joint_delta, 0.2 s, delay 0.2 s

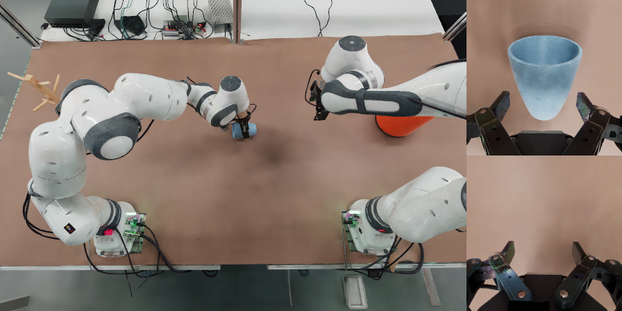R joints 43 -9 -14 -141 -4 133 117, 407 -301 197, 0 0 -100, -99 -11 0, 84. L joints -45 35 -9 -106 -1 152 -148, 403 -31 57, 3 -20 -98, 99 12 1, 84. Camera -105 25 1037, 35 1 -94, -1 -100 -1

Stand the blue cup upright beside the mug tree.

L513518491490488536510500
